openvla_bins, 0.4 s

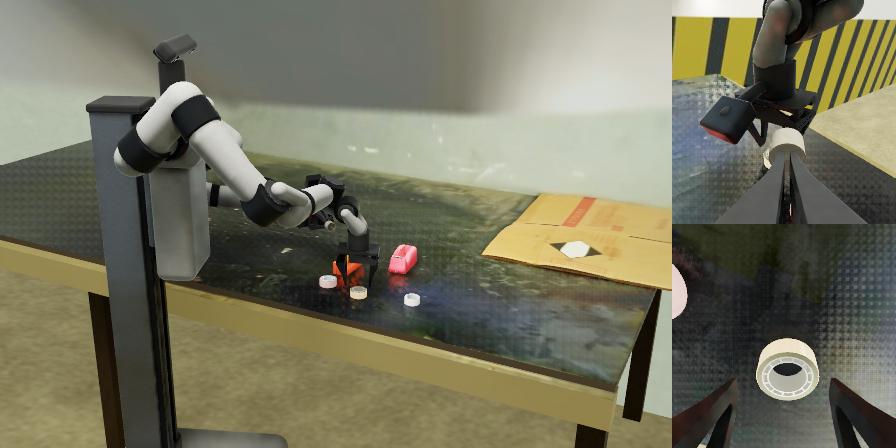R 54 143 1918, -1 94 34, 99 5 -11, 56. L -24 -1 2016, 40 31 -86, -91 14 -38, 3. Camera 830, 0 -94 -34

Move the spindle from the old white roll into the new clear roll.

127 135 131 128 128 128 163 128 128 128 128 128 128 0
